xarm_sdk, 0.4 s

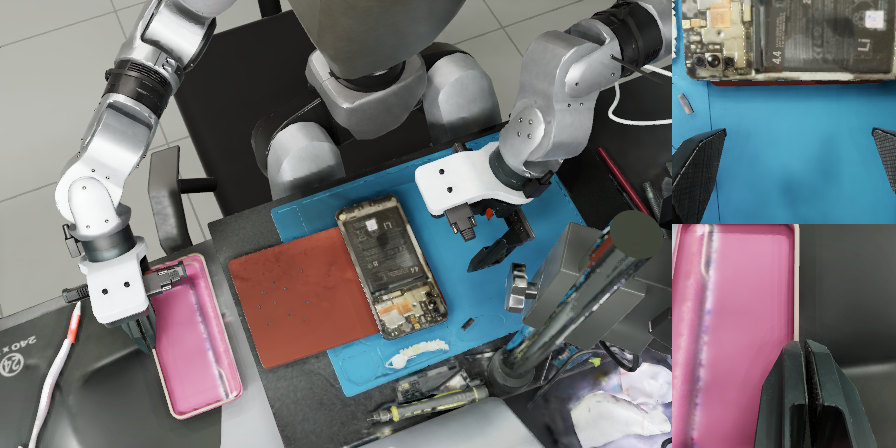R 146 -375 8, 65 -10 -75, -15 -99 0, 2. L 204 -48 54, -7 -36 -93, -99 17 1, 82. Camera 466 -331 766, -41 22 -89, 48 88 0
right.set_servo_cartesian([145.7, -374.7, 8.2, 179.9, -41.3, -8.3])
right.set_gripper_position(19)
left.set_servo_cartesian([203.6, -47.7, 53.9, 179.2, -21.5, -99.5])
left.set_gripper_position(844)

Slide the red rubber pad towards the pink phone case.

right.set_servo_cartesian([147.8, -370.4, 1.9, 180.6, -41.8, -9.2])
right.set_gripper_position(0)
left.set_servo_cartesian([203.6, -47.7, 53.8, 179.3, -21.5, -99.6])
left.set_gripper_position(850)
